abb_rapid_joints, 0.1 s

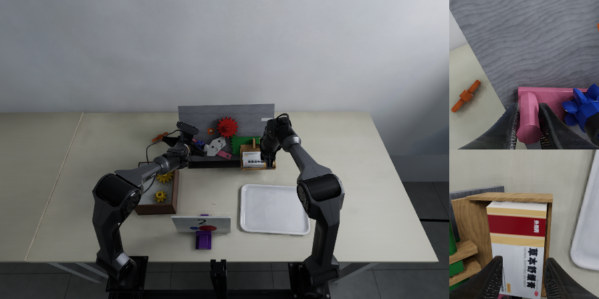R joints 25 115 -93 2 64 107, 413 -162 138, 15 9 -98, -99 0 -15, 39. L joints -31 110 -67 71 24 -68, 469 146 139, 76 4 -64, -21 -93 -31, 19. Camera -168 -41 1030, 56 3 -83, 4 -100 -1
T_ROB_R: MoveAbsJ [25.3,114.8,-93.0,2.3,64.3,107.0], vmax, fine, tool0;
T_ROB_R: g_MoveTo 38.8;
T_ROB_L: MoveAbsJ [-31.4,109.6,-67.3,71.1,24.4,-67.9], vmax, fine, tool0;
T_ROB_L: g_MoveTo 19.4;

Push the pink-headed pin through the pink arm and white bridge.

T_ROB_R: MoveAbsJ [8.5,114.0,-86.2,18.1,66.1,92.7], vmax, fine, tool0;
T_ROB_R: g_MoveTo 37.8;
T_ROB_L: MoveAbsJ [-32.4,111.5,-75.6,59.5,28.2,-46.0], vmax, fine, tool0;
T_ROB_L: g_MoveTo 0.0;
